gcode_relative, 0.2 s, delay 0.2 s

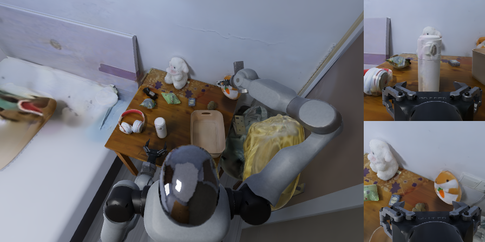R 674 -223 341, 59 8 -80, 14 -99 0, 102. L 428 180 86, 97 -15 -19, -15 -99 1, 102. Camera -113 9 1271, 50 2 -87, 2 -100 -1

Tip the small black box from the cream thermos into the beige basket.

T2 G91 G1 X3.4 Y-1.9 Z-0.8 A0.1 B-0.9 C0.0 S101.8
